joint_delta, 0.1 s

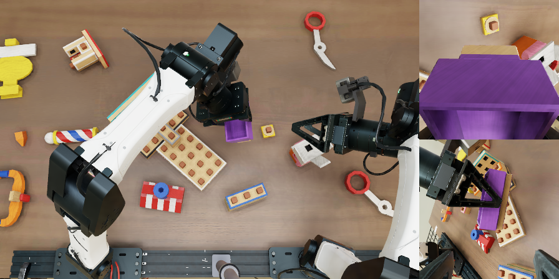R joints -22 78 70 -81 -60 -31, 255 -192 256, 34 80 -50, 32 -60 -74, 65. L joints -37 113 105 -68 27 -39, 299 -69 178, -10 -48 -87, 1 -87 49, 52. Camera 32 -2 896, 29 -1 -96, 0 -100 1

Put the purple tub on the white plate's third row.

R495510511473497489500 L511526525388452641484
